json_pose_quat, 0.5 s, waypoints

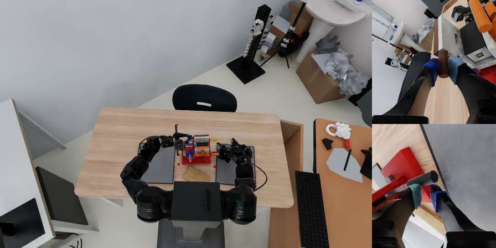R 339 -138 45, 20 60 -77, -43 -66 -62, 8. L 366 24 202, 29 -92 -24, -71 -4 -71, 13. Camera -111 17 1246, 47 2 -88, 2 -100 -2
{"right": {"position": [0.339, -0.138, 0.045], "rotation": [0.335, -0.910, 0.243, -0.019], "gripper": 0.008}, "left": {"position": [0.366, 0.024, 0.202], "rotation": [0.136, 0.400, -0.679, 0.600], "gripper": 0.013}}

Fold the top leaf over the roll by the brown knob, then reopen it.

{"left": {"position": [0.369, 0.025, 0.201], "rotation": [0.135, 0.400, -0.683, 0.596], "gripper": 0.028}}
